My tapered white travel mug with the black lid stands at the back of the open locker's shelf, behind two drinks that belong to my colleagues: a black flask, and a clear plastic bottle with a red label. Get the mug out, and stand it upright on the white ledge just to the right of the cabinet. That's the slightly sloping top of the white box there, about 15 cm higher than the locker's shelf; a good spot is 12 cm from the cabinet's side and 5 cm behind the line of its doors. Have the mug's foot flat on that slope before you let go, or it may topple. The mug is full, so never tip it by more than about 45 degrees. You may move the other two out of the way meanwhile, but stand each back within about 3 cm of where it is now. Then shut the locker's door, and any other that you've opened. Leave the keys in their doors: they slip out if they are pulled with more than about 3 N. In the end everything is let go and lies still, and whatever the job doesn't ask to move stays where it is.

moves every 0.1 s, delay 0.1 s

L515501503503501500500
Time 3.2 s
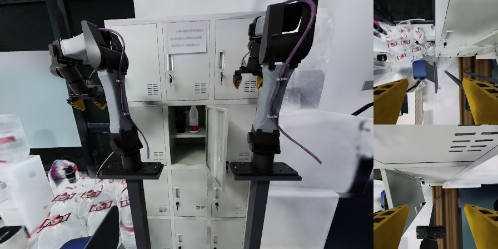C513 R581494417502588547600500494093 L387514404503589546600499496093

L529503506506501500500
L543502509509502500500
L535491511510501501500
L534487514512500502500
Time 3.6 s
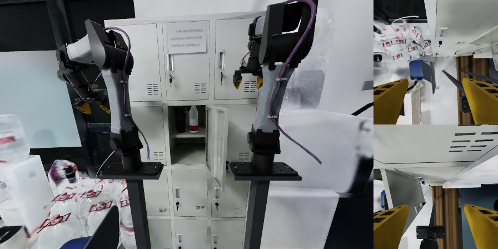C513 R581494417502588547600500494093 L395519404506589546600497494093

L535491516513500500500
L545497516514501498500
L535492514513501499500
L534490515514500500500
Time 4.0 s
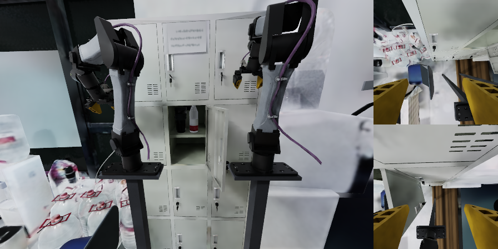C513 R581494417502588547600500494093 L408519406506585553600498492093

L536491516514500499500
L544495516514501498500
L534492514513500498500
L532491514513500498500
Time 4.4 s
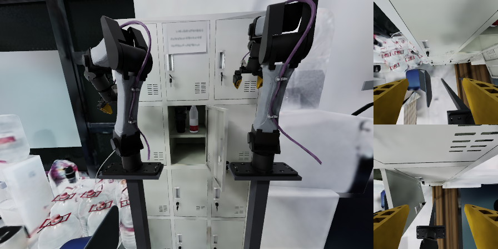C513 R581494417502588547600500494093 L419520408506581559600499490093

L534492516514499498500
L543495516514500498500
L532492513513499499500
L527491513512497499500
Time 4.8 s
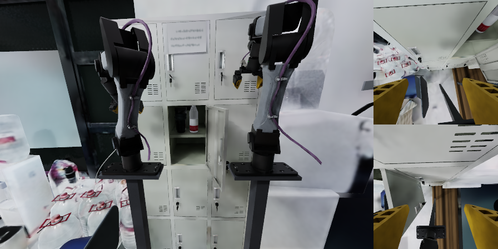C513 R581494417502588547600500494093 L432521411510575565599498486093

L527494514512496499500
L536497515512498499500
L525493512512496500500
L521492515513494500500
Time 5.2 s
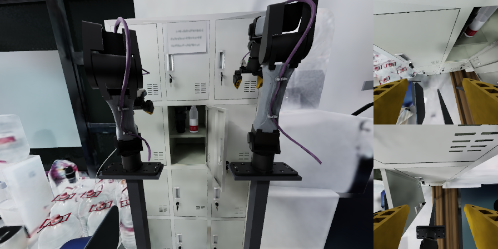C513 R581494417502588547600500494093 L445523413515570570598497482093

L522494517514494500500
L532497518515496499500
L521491516515494499500
L518489519517492498500
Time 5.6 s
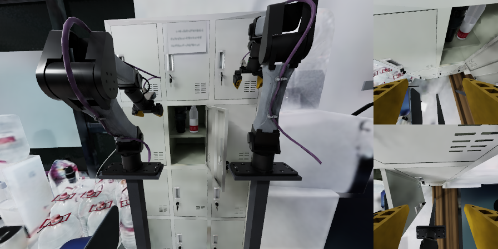C513 R581494417502588547600500494093 L457526415518566573598498478093

L520489521518492498500
L530493522519495497500
L521489520518494497500
L518487523520492496500
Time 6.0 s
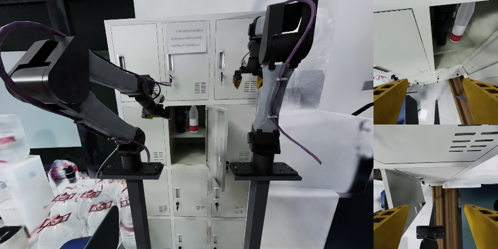C513 R581494417502588547600500494093 L469531418520558579597500475093

L522486524521493495500
L531492524521495494500
L523489521519495494500
L522485523521494492500
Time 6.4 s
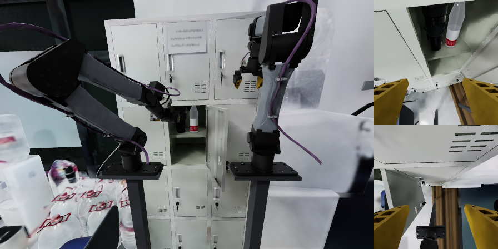C513 R581494417502588547600500494093 L477535421521552583597503474093

L526483524523495491500
L533483524523497490500
L527481521521497490500
L522477520521496489500
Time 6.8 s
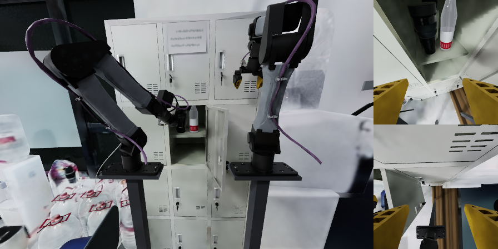C513 R581494417502588547600500494093 L487541425522545587596505473093

L520471518521496488500
L520473516519497489500
L516477513517497490500
L512477511515497491500
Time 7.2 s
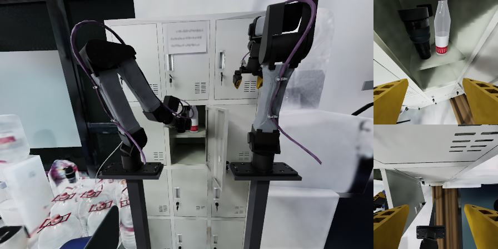C513 R581494417502588547600500494093 L494542428524535590596505473093

L510479509513497492500
L508480508512497493500
L508482507511498494500
L508483507510498494500
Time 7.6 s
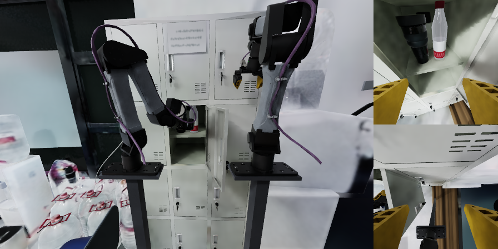C513 R581494417502588547600500494093 L497542430525529592596503473093

L508483507510498495500
L507482506510498495500
L505481505509498495500
L503480505508498495500
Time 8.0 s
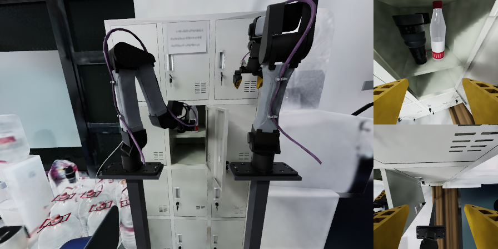C513 R581494417502588547600500494093 L499543431525527593596503473093

L502480505508498496500
L501482504507498496500
L501483504506498497500
L501487504505498497500
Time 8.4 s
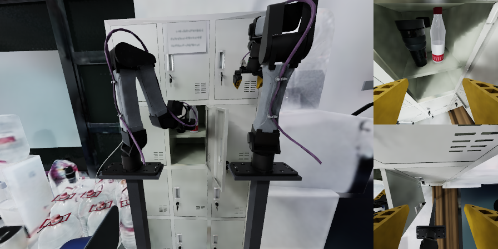C513 R581494417502588547600500494093 L499541431525523594597502474093

L502490503504499498500
L502492502503500498500
L502495502
L501498501
